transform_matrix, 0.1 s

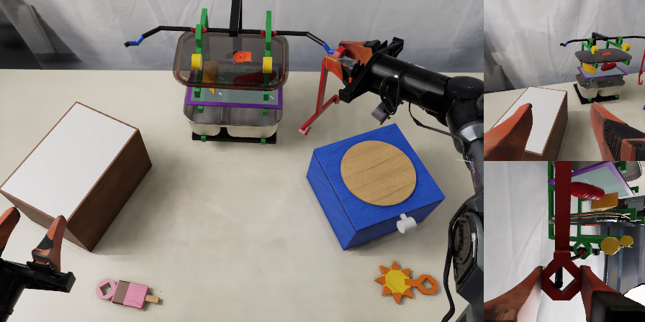R 519 -190 296, 65 71 -25, -74 68 0, 38. L 192 255 321, 97 -18 -17, -19 -98 -3, 58. Camera -20 -20 849, 50 0 -86, 1 -100 0
right matrix: -0.169 -0.738 0.654 0.519 -0.185 0.675 0.714 -0.190 -0.968 0.000 -0.250 0.296; gripper: 0.038
left matrix: 0.162 -0.192 0.968 0.192 -0.059 -0.981 -0.185 0.255 0.985 -0.027 -0.171 0.321; gripper: 0.058

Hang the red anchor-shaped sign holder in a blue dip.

right matrix: -0.166 -0.725 0.668 0.526 -0.173 0.689 0.704 -0.188 -0.971 0.002 -0.240 0.299; gripper: 0.025
left matrix: 0.162 -0.191 0.968 0.192 -0.058 -0.981 -0.184 0.255 0.985 -0.027 -0.170 0.321; gripper: 0.060
